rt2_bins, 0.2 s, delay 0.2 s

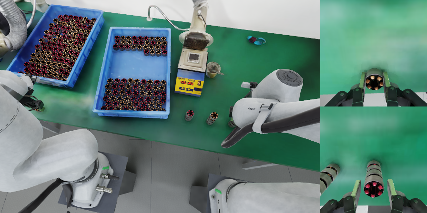R 325 -303 84, -1 0 -100, 1 -100 0, 52. L 225 679 17, -1 0 -100, 1 -100 0, 34. Camera -2 -3 831, 40 8 -91, 19 -98 0

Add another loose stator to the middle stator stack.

0 128 128 131 128 128 128 80 128 128 130 128 128 128 255
